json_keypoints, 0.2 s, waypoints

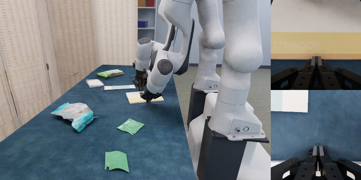R 429 -113 23, 8 -21 -97, -94 -35 0, 1. L 363 55 26, 24 -60 -76, -93 -36 -1, 1. Camera 296 1005 469, 14 -92 -38, -99 -15 0
{"right": {"points": [419.2, -87.5, 139.5, 439.3, -109.2, 22.7, 419.3, -116.8, 22.6]}, "left": {"points": [334.0, 127.4, 117.5, 352.9, 51.2, 26.2, 372.9, 58.8, 26.4]}}

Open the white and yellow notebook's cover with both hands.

{"right": {"points": [419.2, -87.5, 139.6, 438.8, -109.4, 22.8, 419.7, -116.7, 22.7]}, "left": {"points": [336.5, 128.6, 114.9, 356.3, 52.3, 23.8, 375.0, 59.5, 24.1]}}
